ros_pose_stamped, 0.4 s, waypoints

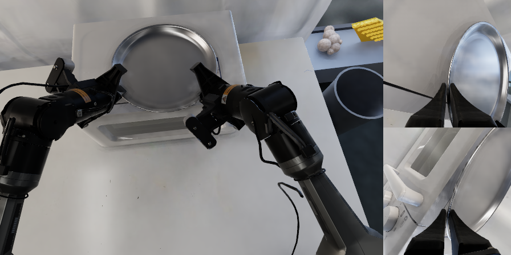R 449 -86 283, 54 30 -78, 59 53 61, 5. L 477 107 284, 56 -34 -75, 40 -69 60, 5. Camera 197 -30 781, 34 -4 -94, -11 -99 0
right_pose: {position: {x: 0.4486, y: -0.0862, z: 0.2830}, orientation: {x: 0.403, y: 0.854, z: 0.268, w: 0.190}}
right_gripper: {position: 0.0050}
left_pose: {position: {x: 0.4774, y: 0.1068, z: 0.2842}, orientation: {x: 0.890, y: 0.292, z: 0.230, w: 0.264}}
left_gripper: {position: 0.0048}

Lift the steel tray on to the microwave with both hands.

right_pose: {position: {x: 0.4527, y: -0.0876, z: 0.2735}, orientation: {x: 0.395, y: 0.858, z: 0.260, w: 0.200}}
right_gripper: {position: 0.0000}
left_pose: {position: {x: 0.4863, y: 0.1058, z: 0.2723}, orientation: {x: 0.889, y: 0.289, z: 0.239, w: 0.264}}
left_gripper: {position: 0.0000}
